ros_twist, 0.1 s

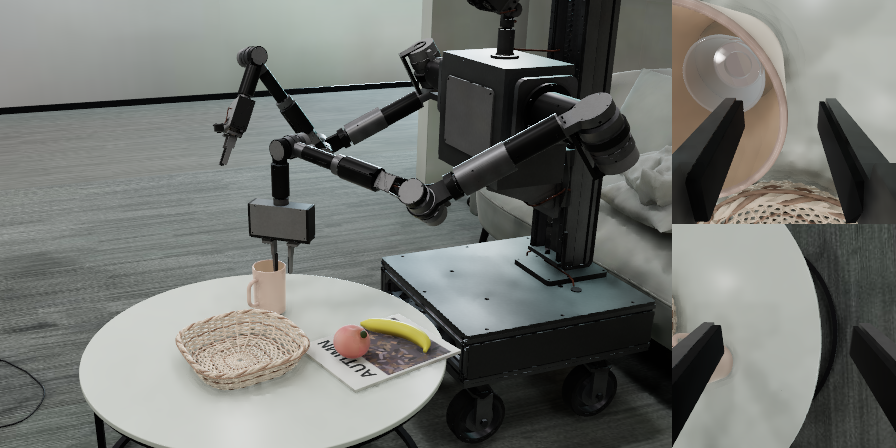R 626 -322 319, 41 27 -87, -5 -95 -32, 50. L 556 -29 121, -1 0 -100, -78 63 0, 30. Camera 1035 1678 878, -32 -88 -34, -94 34 0

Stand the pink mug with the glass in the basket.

right_twist: {linear: {x: 0.000, y: 0.000, z: 0.000}, angular: {x: 0.00, y: 0.00, z: 0.00}}
right_gripper: {position: 0.050}
left_twist: {linear: {x: -0.001, y: 0.004, z: -0.040}, angular: {x: 0.00, y: 0.00, z: 0.00}}
left_gripper: {position: 0.028}
